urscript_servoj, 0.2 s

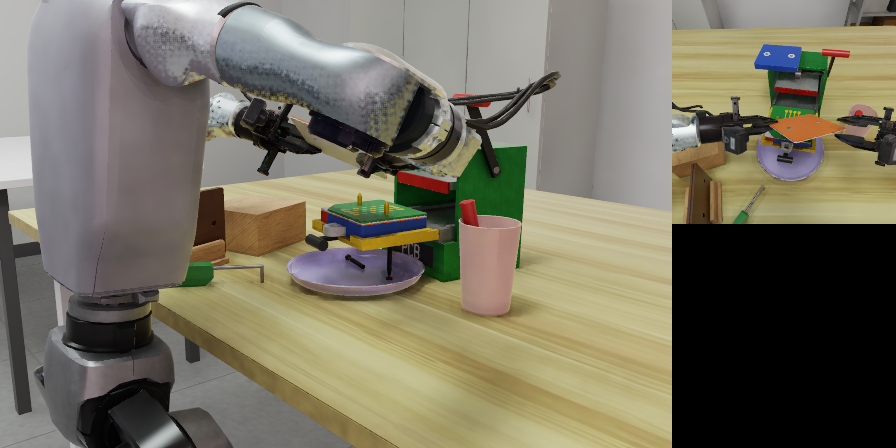R joints -24 -73 40 -3 9 -44 18, 265 -79 200, 36 91 -19, -55 4 -83, 27. L joints -34 62 -40 6 -8 -45 -29, 284 55 191, 27 -94 -21, 55 -2 83, 3. Camera -265 -676 291, 61 76 -22, 78 -62 0
servoj([-0.4260, -1.2737, 0.6908, -0.0568, 0.1613, -0.7688, 0.3104]) # right
rq_move(172) # right
servoj([-0.5857, 1.0848, -0.6940, 0.1111, -0.1483, -0.7791, -0.5113]) # left
rq_move(246) # left

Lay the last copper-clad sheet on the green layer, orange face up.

servoj([-0.4443, -1.2469, 0.7022, -0.0711, 0.1463, -0.7334, 0.3189]) # right
rq_move(173) # right
rq_move(254) # left
